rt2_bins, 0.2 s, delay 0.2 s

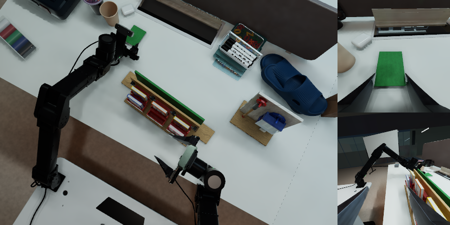R 304 -25 219, 6 100 7, 99 -5 -11, 82. L 636 328 18, 82 -5 -57, -6 -100 0, 63. Camera 248 -73 1126, 17 10 -98, 48 -87 0

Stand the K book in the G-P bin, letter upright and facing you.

0 128 128 128 128 128 128 14 128 128 128 128 128 128 108
